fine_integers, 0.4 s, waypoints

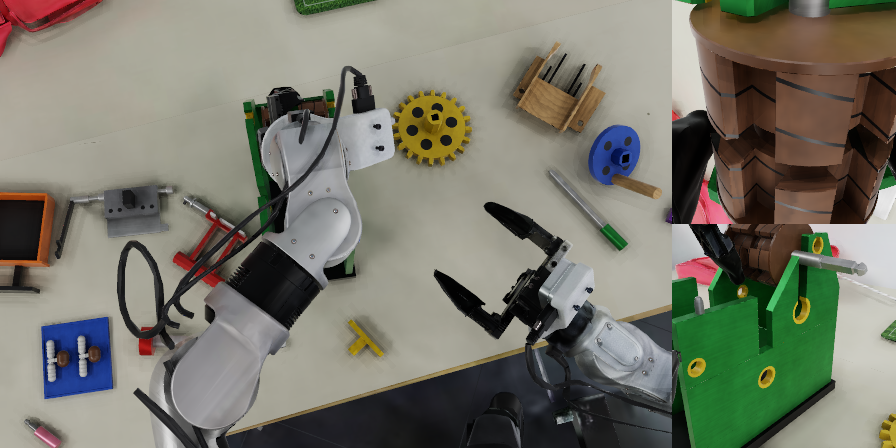R 260 -134 164, 80 60 10, 60 -80 0, 81. L 417 7 172, 52 4 -85, -85 12 -51, 58. Camera 149 32 835, 24 -7 -97, -27 -96 0
26009,-13422,16366,-17459,-5815,-19326,8073,41679,667,17193,-17789,19895,-4603,5780

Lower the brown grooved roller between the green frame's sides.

25955,-13415,16412,-17465,-5801,-19304,8180,41673,611,14963,-17759,19876,-4722,1758
